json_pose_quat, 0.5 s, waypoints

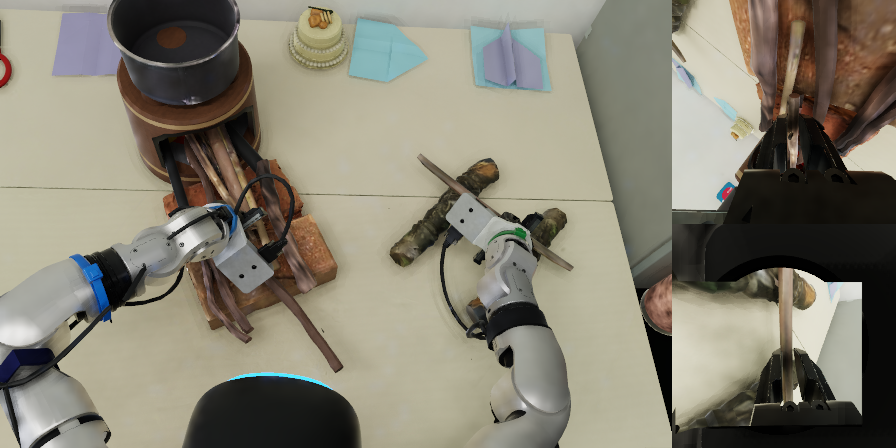R 440 -304 51, 73 -21 -65, 53 -43 73, 13. L 377 86 94, 50 -23 -83, -47 74 -49, 11. Camera 6 -10 847, 45 -4 -89, 6 -100 7
{"right": {"position": [0.440, -0.304, 0.051], "rotation": [0.299, 0.793, 0.443, 0.293], "gripper": 0.013}, "left": {"position": [0.377, 0.086, 0.094], "rotation": [0.211, -0.304, 0.908, -0.198], "gripper": 0.011}}

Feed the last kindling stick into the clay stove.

{"right": {"position": [0.440, -0.303, 0.056], "rotation": [0.297, 0.792, 0.446, 0.291], "gripper": 0.000}, "left": {"position": [0.394, 0.096, 0.087], "rotation": [0.205, -0.307, 0.904, -0.217], "gripper": 0.023}}
